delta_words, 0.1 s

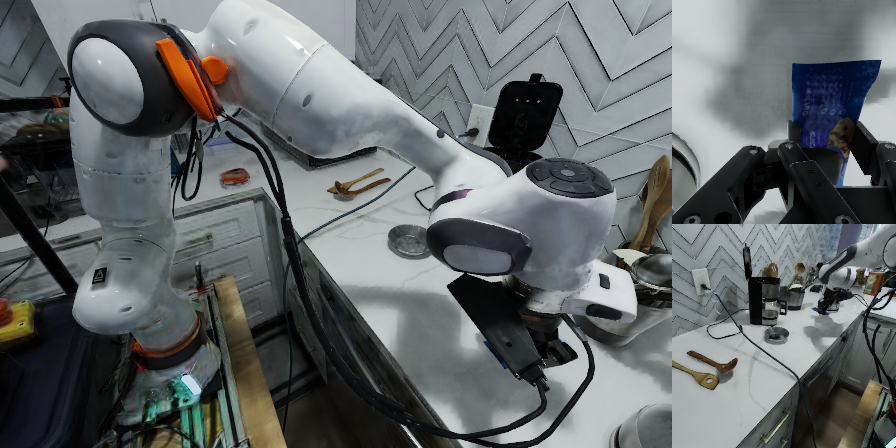R 307 451 274, 25 97 7, -24 0 97, 42. Camera 515, -1 57 82, 100 2 0

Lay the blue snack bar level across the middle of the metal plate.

R left 30 up 4 away 29 cw 4 close 40
